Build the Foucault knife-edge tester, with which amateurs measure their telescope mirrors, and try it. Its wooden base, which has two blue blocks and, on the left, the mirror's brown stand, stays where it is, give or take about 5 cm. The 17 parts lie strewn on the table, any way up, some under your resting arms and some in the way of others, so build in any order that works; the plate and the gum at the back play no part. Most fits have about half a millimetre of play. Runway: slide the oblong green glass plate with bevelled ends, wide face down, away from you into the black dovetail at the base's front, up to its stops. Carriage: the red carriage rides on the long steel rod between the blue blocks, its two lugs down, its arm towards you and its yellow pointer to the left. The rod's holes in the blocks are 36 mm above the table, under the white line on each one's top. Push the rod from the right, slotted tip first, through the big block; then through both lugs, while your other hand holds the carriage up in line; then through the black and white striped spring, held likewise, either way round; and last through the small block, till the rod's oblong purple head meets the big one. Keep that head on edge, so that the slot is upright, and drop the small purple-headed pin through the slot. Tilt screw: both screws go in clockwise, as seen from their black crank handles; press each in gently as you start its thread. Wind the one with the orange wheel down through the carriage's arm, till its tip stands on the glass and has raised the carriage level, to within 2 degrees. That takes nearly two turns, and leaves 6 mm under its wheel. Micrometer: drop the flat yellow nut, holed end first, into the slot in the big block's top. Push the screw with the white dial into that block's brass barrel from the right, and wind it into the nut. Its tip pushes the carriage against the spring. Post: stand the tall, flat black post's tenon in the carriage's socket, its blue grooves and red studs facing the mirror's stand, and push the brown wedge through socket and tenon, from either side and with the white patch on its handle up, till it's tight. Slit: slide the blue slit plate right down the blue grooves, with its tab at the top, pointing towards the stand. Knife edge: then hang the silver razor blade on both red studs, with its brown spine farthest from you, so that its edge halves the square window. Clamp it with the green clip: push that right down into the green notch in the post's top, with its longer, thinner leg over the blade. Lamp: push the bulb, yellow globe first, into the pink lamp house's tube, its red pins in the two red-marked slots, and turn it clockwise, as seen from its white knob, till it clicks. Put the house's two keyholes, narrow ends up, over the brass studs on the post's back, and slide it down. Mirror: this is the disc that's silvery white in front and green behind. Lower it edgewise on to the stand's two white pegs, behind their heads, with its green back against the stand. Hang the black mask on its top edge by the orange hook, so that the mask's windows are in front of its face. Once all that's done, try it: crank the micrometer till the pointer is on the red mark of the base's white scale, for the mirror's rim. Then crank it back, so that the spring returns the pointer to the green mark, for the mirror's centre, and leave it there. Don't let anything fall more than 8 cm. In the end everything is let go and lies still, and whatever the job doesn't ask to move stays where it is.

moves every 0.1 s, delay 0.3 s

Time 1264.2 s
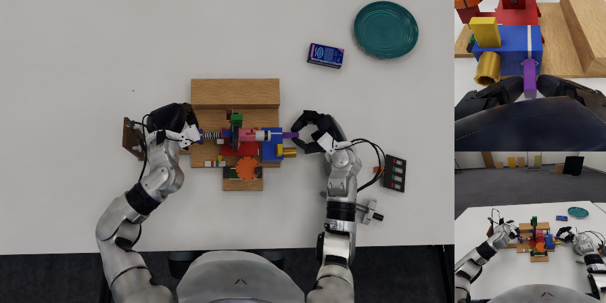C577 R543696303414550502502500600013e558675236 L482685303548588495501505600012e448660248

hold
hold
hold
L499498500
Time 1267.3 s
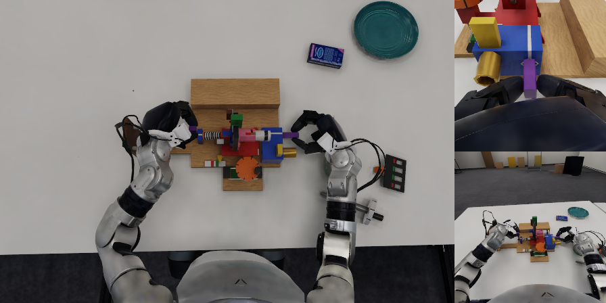C577 R543696303414550502502500600013e558675236 L482683304561579497502502600012e446662245

L500500501
hold
hold
L498500501
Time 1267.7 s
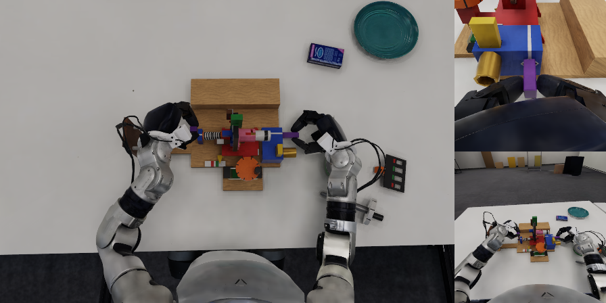C577 R543696303414550502502500600013e558675236 L482683304561579498503501600012e446663245

L497500501
L498500501
L498500501
L498501500
L498501500
L498502500
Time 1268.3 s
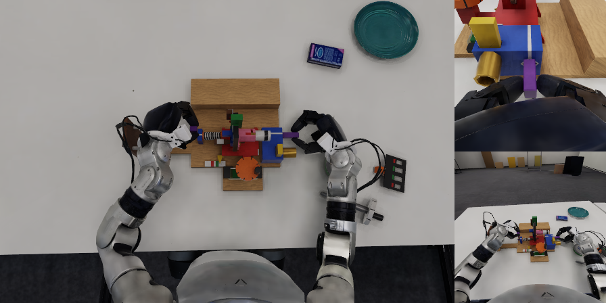C577 R543696303414550502502500600013e558675236 L482683304561579498503500600012e446663245

L499502500
L499502501
L499503500
L500503500
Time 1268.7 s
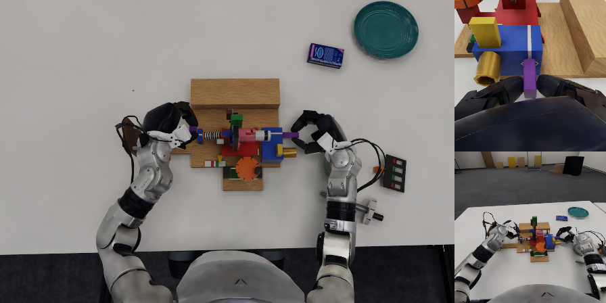C577 R543696303414550502502500600013e558675236 L482684304561579498503500600012e446663245

L501503500
L501504500
L501505500
L501503500
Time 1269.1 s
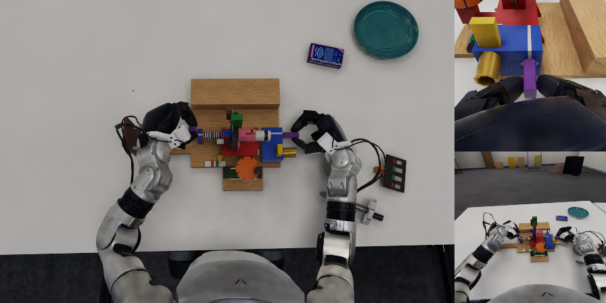C577 R543696303414550502502500600013e558675236 L481685304561579498503500600012e446663244

hold
hold
hold
hold
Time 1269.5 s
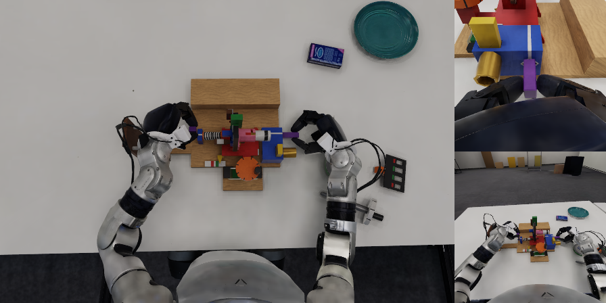C577 R543696303414550502502500600013e558675236 L481685304561579498503500600012e447664244

L501502499
L501503499
L501505499
L501505499
L500505500
L500505500
L500505500
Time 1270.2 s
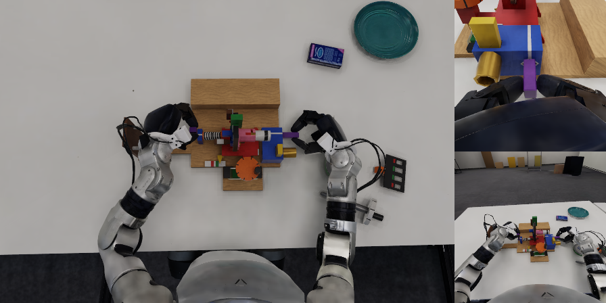C577 R543696303414550502502500600013e558675236 L482686304561579498502500600012e447664244

L501504499
L501504499
L500504500
L500504500
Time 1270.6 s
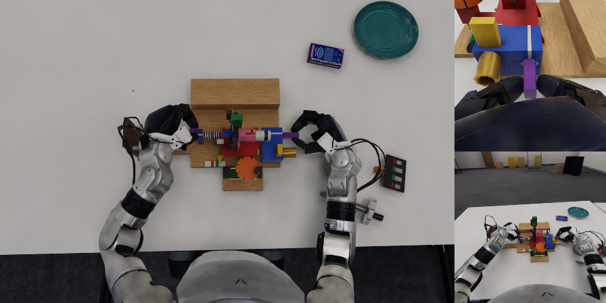C577 R543696303414550502502500600013e558675236 L482688304561579498503500600012e447665244

L500504500
L500503500
L500503500
L500502500
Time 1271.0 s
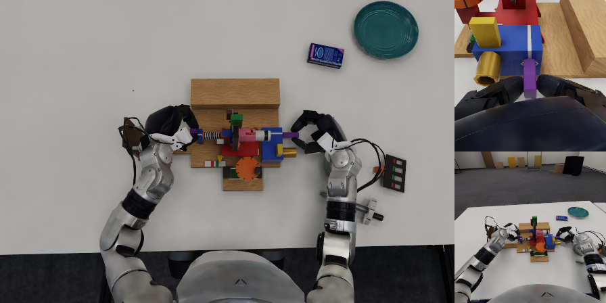C577 R543696303414550502502500600013e558675236 L482689304561579498503500600012e447665243

hold
L500500500
hold
hold
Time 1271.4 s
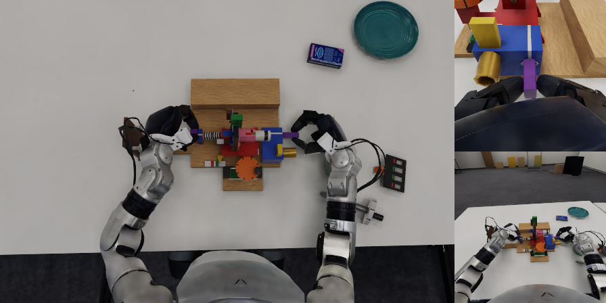C577 R543696303414550502502500600013e558675236 L482689304561579498503500600012e447665243

hold
L500500500500500500522
L500500500500500500522
L500500500500500500514
L500500500500500500510
L501500500500500500508
L501500500500500500506
L500500500500501500505
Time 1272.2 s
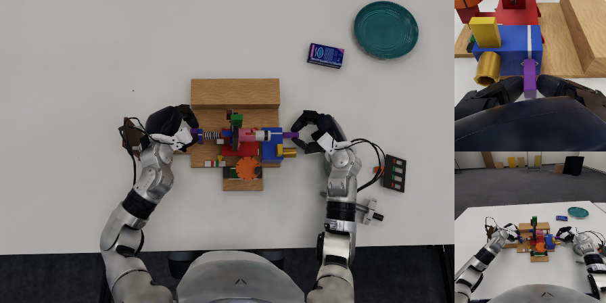C577 R543696303414550502502500600013e558675236 L482690304561579498503500600020e447665243

L500499500500501500505
L500500500500500500505
L499500500500500500505
hold
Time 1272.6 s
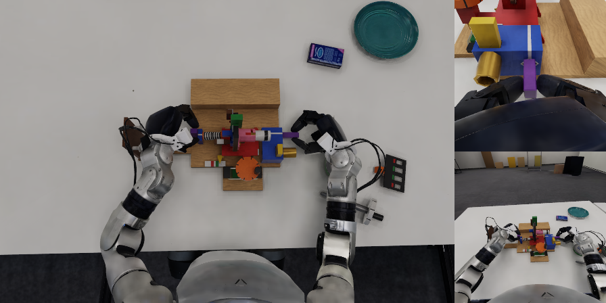C577 R543696303414550502502500600013e558675236 L482690304561579498503500600022e448665243

hold
hold
R500500500500500500519
R499500500500500500519
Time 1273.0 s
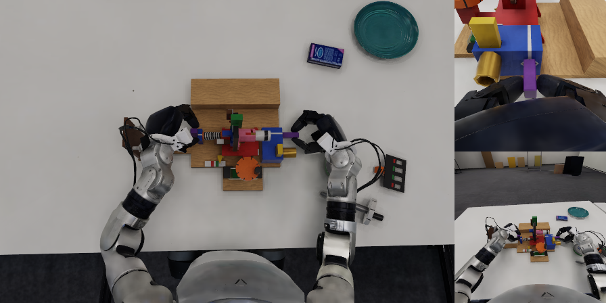C577 R543696303414550502502500600013e557675236 L482690304561579498503500600023e448665243

R499500500499500500514
R504499500500501500509
R505499500500502499507
R504499501500501500506
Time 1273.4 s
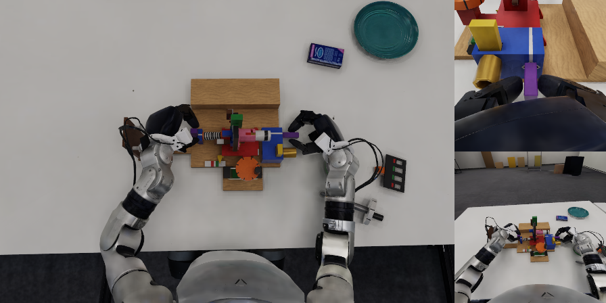C577 R541697303413550500501501600017e557675236 L482690304561580498503500600023e447665243

R504499501500501500506
R503500500500501500506
R502499501501501500505
R501499501501501500505
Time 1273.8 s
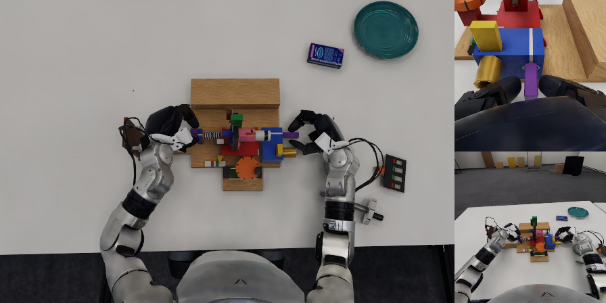C577 R541697303413550500501501600019e557675236 L482690304561579498503500600023e447665243

R501500500500501500505
R500500500500500500505
R500500500500500500505
R500501500500500500505
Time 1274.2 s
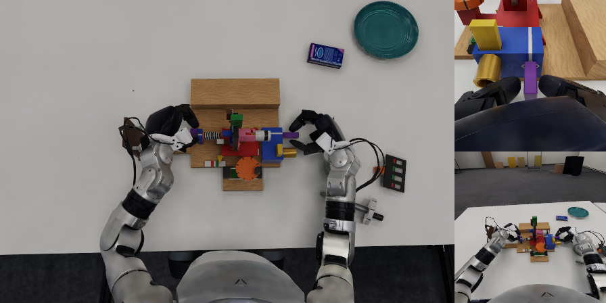C577 R542696303413550501501501600020e557675236 L482689304561579498503500600023e447665243

R500501500500500500505
R509493500 L496491500
R517485499 L492481500
R525483494503497491500 L491464501502501497500
R528484491508495482500 L494452502505502495500
R527493485511492473500 L494441504510503492500
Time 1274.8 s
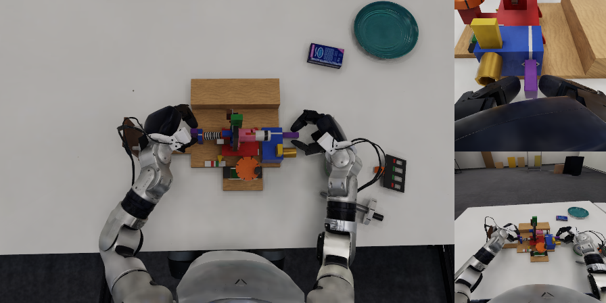C577 R544696303414550501502501600020e559675236 L480689304560580498503501600023e447664243

R524502481510490467500 L494434506513503490500
R522504481510489465540 L491430508517502488500
R523503482510488464540 L489428509519502487500
R523504482509487465540 L485429508521501487500
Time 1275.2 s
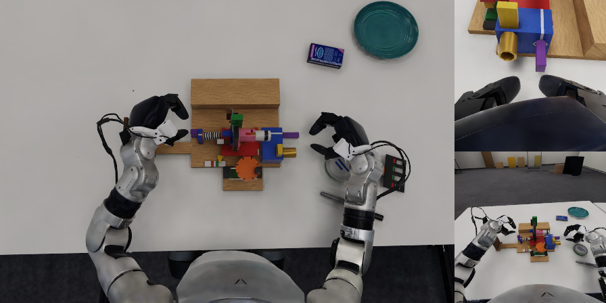C577 R554692299427568501496494600021e565673232 L476672306565576502504494600023e442659244

R524504481507486464540 L483429507522500488500
R523504482505486466540 L478431504523498488500
R522504483504486467531 L476432502524497489500
R516509488502489477522 L472432498526496489500
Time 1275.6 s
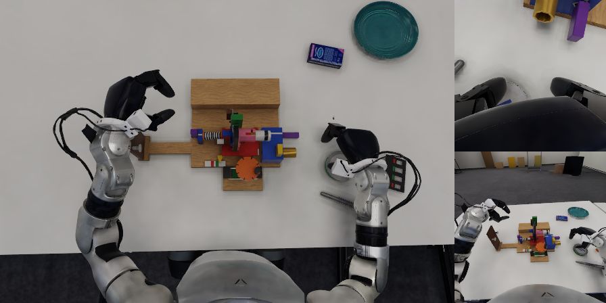C577 R563694291462592500477490597053e572671224 L472648309576563517503471596023e440654245

R512514493501493485514 L470434495526496490500
R507510497501498493510 L467437487527495492500
R508506498500500496508 L465440481528495493500
R506502499500501498507 L464451469529496496500
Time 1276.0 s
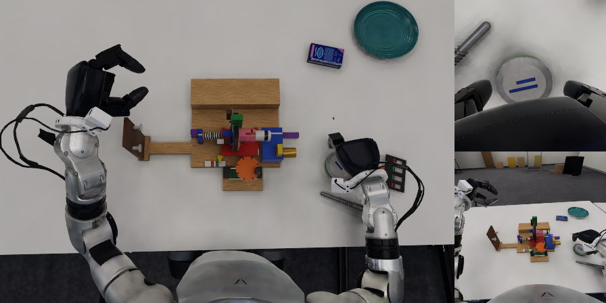C577 R569696286495600500459498591081e576668218 L463625310582545536493446584023e438650246

R505501500500501498506 L462464461528497498500
R505500500500502499505 L471491463521499501500
R505500500500502499505 L482510467515501502500
R504500500500502499505 L494511480508502502500
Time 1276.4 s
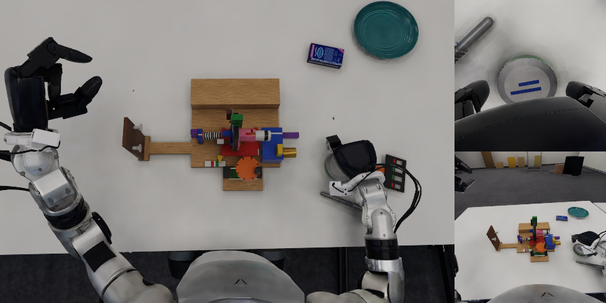C577 R569698285498600500457499590085e576668218 L449606303582523553483423561023e436650244

R504499500 L501502490504502502500
R503499500 L504497497
L504500499
L504500499
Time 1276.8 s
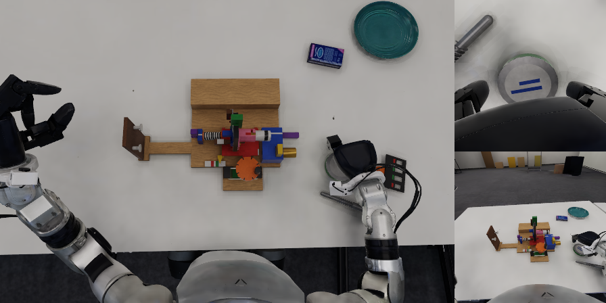C577 R570698285499600500457500591085e576668217 L441608294580515557482414548023e434656237

L504500500
L503501501
L502501501
hold
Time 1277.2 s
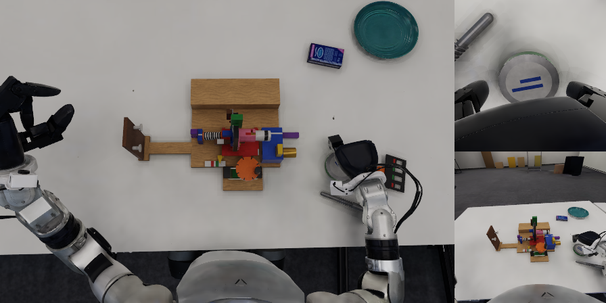C577 R571698285500600500458500591085e576668217 L442608293581515557483413547023e434656237

hold
hold
R500503500
R500506500
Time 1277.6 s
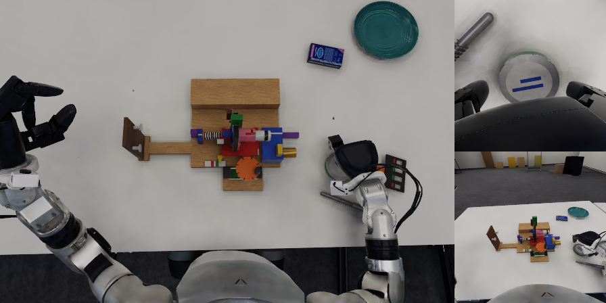C577 R571698285500600500458500591085e576668217 L442608293581516556484414547023e434656237

R499508501
R498510500
R497510500
R497510500
R496510500
R497510500
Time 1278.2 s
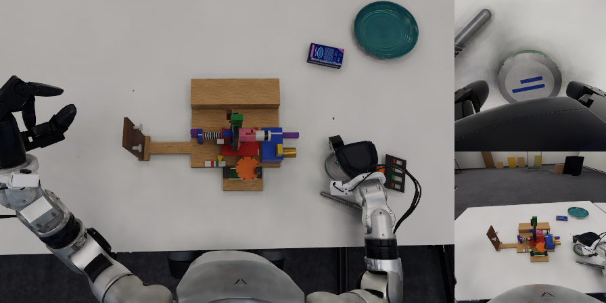C577 R572700285500600500459500591085e576669217 L443608293581516556484414548023e434656237

R497508500
R497505500
R496503500
R496502500
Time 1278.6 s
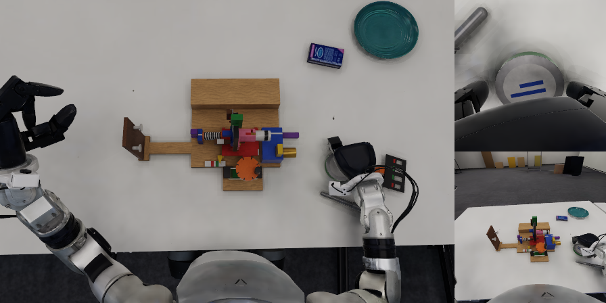C577 R572703285500600500459500591085e575669218 L443608293581516556484414548023e434656237

R496501500
R496501500
R497501500
R500500500500500500500
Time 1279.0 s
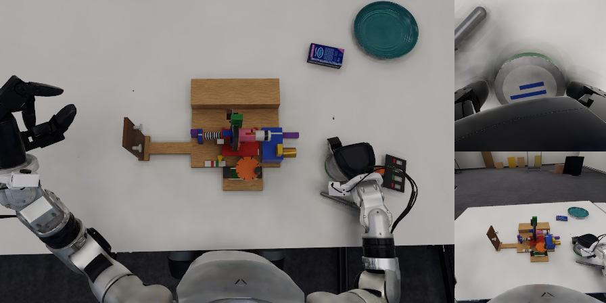C577 R572703285500600500459500591085e575670218 L443608293581516556484414548023e434656237

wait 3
R500500500500500500472
R500500500500500500472
R500500500500500500480
R500501500500500500489
R500501500500500500489
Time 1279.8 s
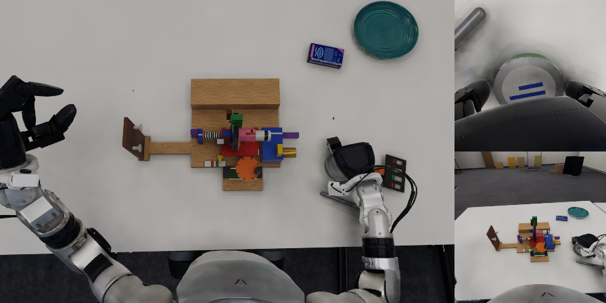C577 R571703285501600501459500591079e575670218 L442608293581516556484414548023e434656237

R500501500500500500489
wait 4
R500493500
R500486500
R499477500501500501490
R499469502503500502490
R500476502503500502490
R501487502
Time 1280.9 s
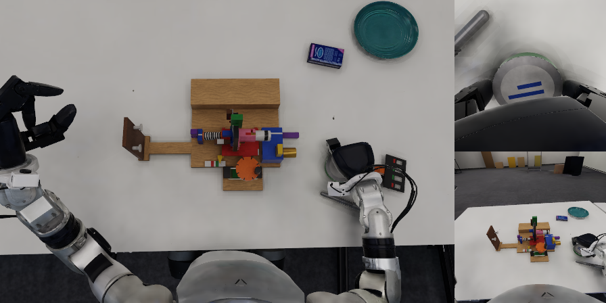C577 R571702285501600499458501591075e575669218 L442608293581516556484414548023e434656237

R502493502
R502494502
R503494502
R503494502
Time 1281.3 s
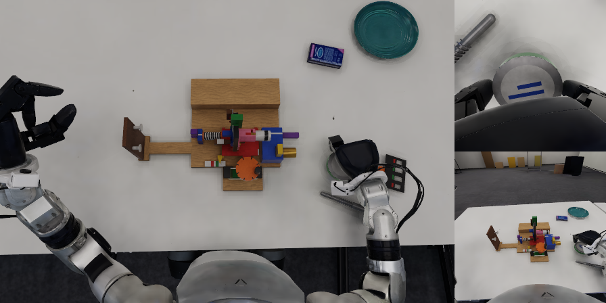C577 R570697285500600500457500590075e577668217 L442608293581516556484414548023e434656237

R502495502
R501496502
R500498501
hold
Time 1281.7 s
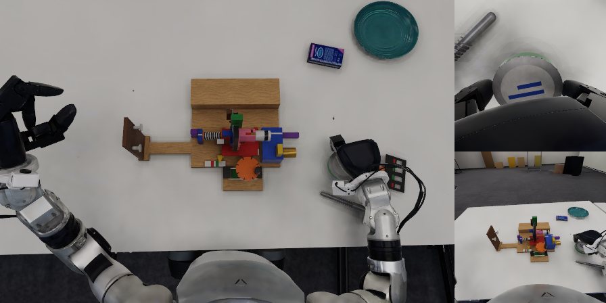C577 R571696285499600501458499591075e577668217 L442608293581516556484414548023e434656237

hold
hold
hold
R496498504502501503490e499501502
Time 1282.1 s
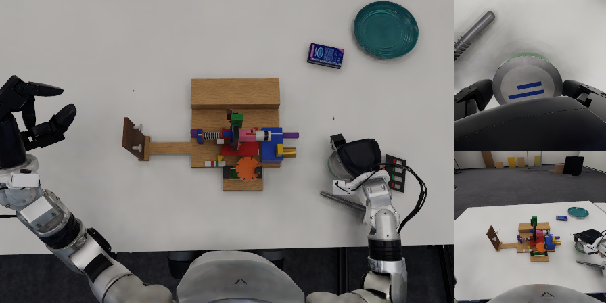C577 R571695285499600502458498591075e577668218 L442608293581516556484414548023e434656237

R486492514506501510490e495504508
R469481528512502522490e489508516
R453470539517502534490e482511525
R442458546519503544490e477511532
R434446549519502551490e470508539
R427436547516500555490e464503543
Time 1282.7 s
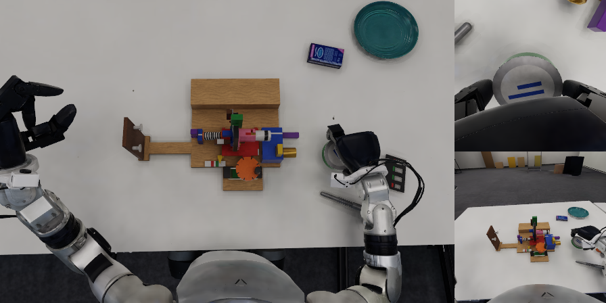C577 R564689293483598513461481590075e574669222 L442608293581516556484414548023e434656237

R423429540512497556490e459496545
R420427531506494554490e456489543
R416430520500490550490e454482539
R414437509495486543490e453477533
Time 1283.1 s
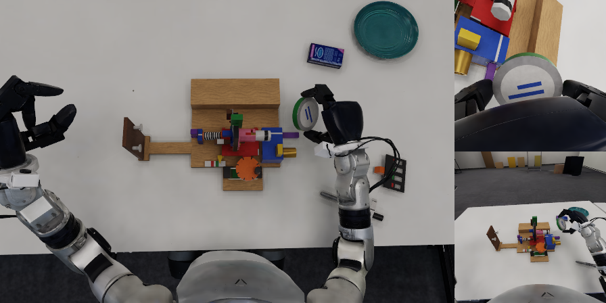C577 R541667311431563537489441580075e563671236 L442608293581516556484414548023e434656237

R413445498491483535490e454475526
R418455489489482526490e458474519
R426465483489484518490e463477513
R440477481491486510490e472481507
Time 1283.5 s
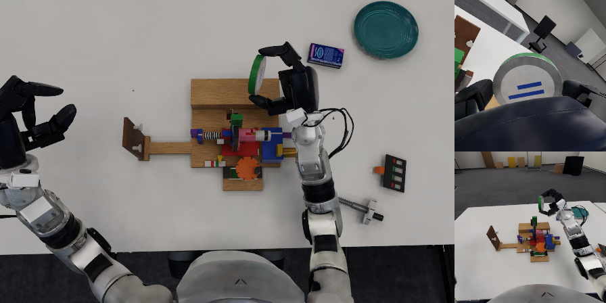C577 R512641319405509529518441579075e548665250 L442608293581516556484414548023e434656237

R458488485494490504490e482488503
R476495490498494500490e491494501
R487499494500497499490
R490499494502498498490
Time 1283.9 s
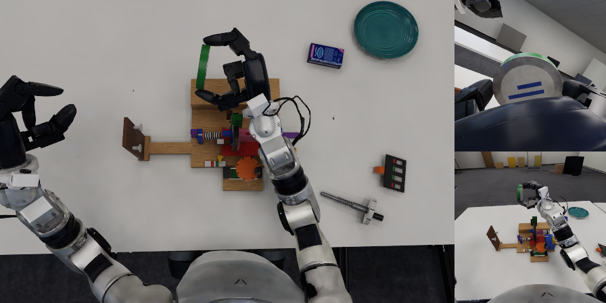C577 R490628316402488513517455588075e536658255 L442608293581516556484414548023e434656237

R490498494502498498490
R490498494502498498490
R489499494502497498490
R492498495502498499490
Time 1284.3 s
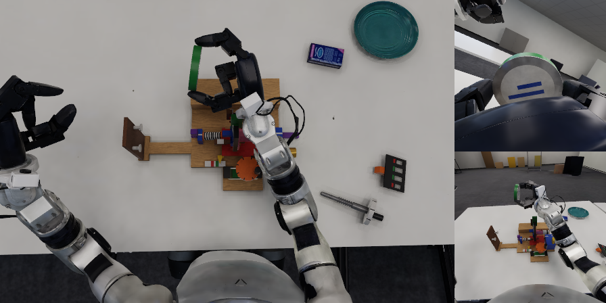C577 R488627315402487512516457589075e534657256 L442608293581516556484414548023e434656237

R495498497
R498499499
hold
hold
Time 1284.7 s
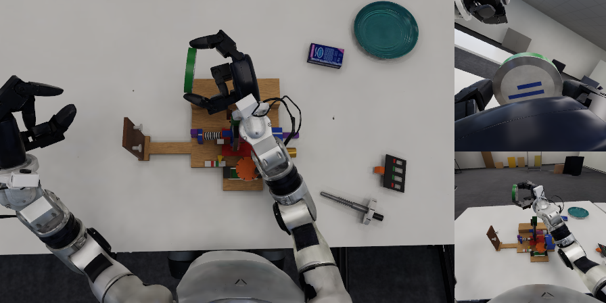C577 R486627314401488510514456589075e534656256 L442608293581516556484414548023e434656237

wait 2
R492505498498498500490e498500500
R473517492491494501490e491500498
R452533483483491502490e483501496
R440545476477490501490e479502494
R445547474477492500490e480501493
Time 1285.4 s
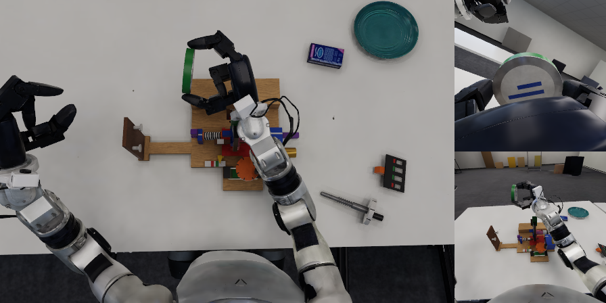C577 R484628314401488509513457589075e533656255 L442608293581516556484414548023e434656237

R463537481482495499490e486501495
R483520490490497499490e493501497
R495509497496499500490
R499504500
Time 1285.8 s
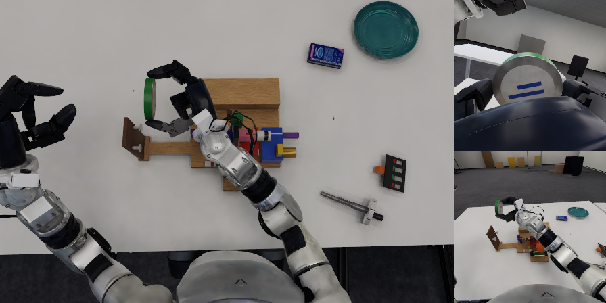C577 R464641306401488501504478598075e526656254 L442608293581516556484414548023e434656237

R500503501
R501503501
R501503501
R501502501
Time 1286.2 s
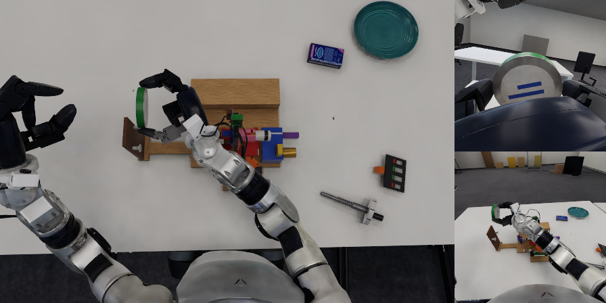C577 R461644304401488500502483599075e525657253 L442608293581516556484414548023e434656237

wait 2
R494514496495500498490
R494514496496499498490e498502498 Le500500500
R496509497497499498490e501499500 Le500500500
R493515495496499497490
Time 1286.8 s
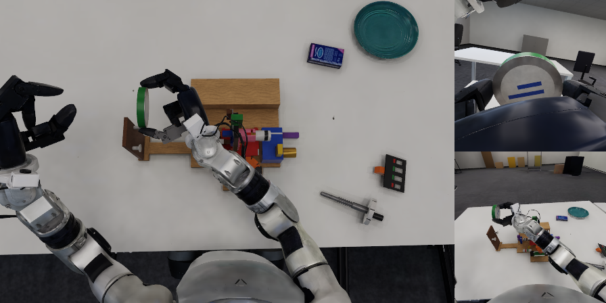C577 R461645304401488501502484599075e525657253 L442608293581516556484414548023e434656237

R493512495497499498490e498500500 Le500500500
R490517493496498497490
R493512495497499498490e498500499 Le500500500
R497507498e500498501 Le500500500
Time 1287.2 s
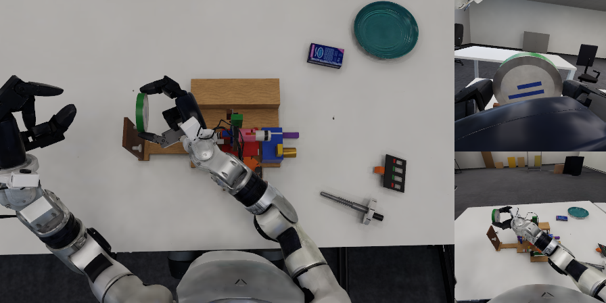C577 R459650303400490500501489599075e524657253 L442608293581516556484414548023e434656237

R496511497497500498490
R497509498e500499501 Le500500500
R495511497497499498490
R496507497e499498500 Le500500500
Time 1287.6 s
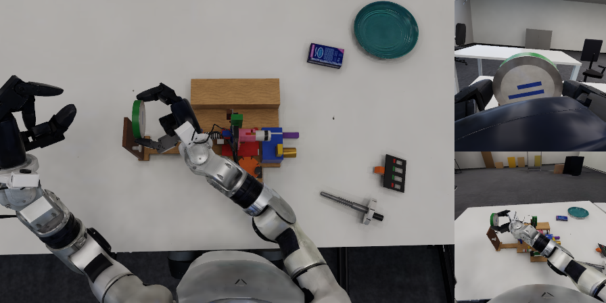C577 R458654301400493500501493600075e523658252 L442608293581516556484414548023e434656237

R496509498498500498490
R497506498
R498503499e500498501 Le500500500
R497504498
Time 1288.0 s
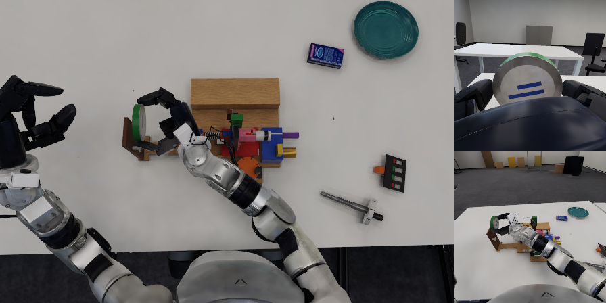C577 R456658300400495500500497600075e523658252 L442608293581516556484414548023e434656237

R496507498499500499490
R497505500e498498500 Le500500500
R497506499498500499490
R498505499
